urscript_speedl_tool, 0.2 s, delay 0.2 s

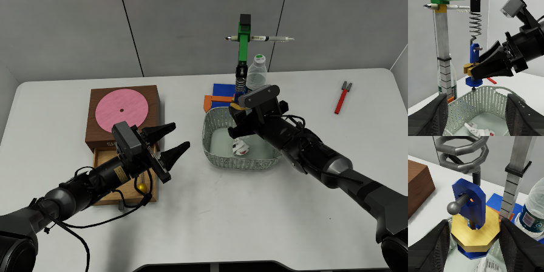R 69 681 449, -44 48 76, 87 1 50, 40. L -76 651 357, 82 4 57, 57 -1 -82, 48. Camera 880, -3 88 48, 100 3 0

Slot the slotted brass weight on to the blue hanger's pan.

speedl(in_tool([-0.025, -0.003, 0.016, -0.01, 0.04, -0.02]), a=5) # right
rq_move(180) # right
speedl(in_tool([0.000, 0.000, 0.000, 0.00, 0.00, 0.00]), a=5) # left
rq_move(133) # left
